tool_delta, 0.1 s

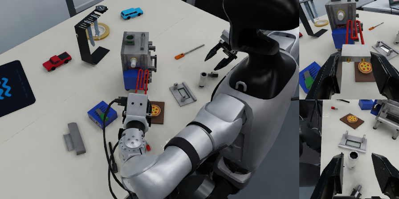R 212 607 628, -75 47 -47, -57 -9 81, 42. L -29 567 433, 7 23 97, 100 5 -8, 40. Camera 711, 0 79 61, 100 0 0

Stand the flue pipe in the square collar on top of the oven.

R479491499492497512501 L484480506503495493460
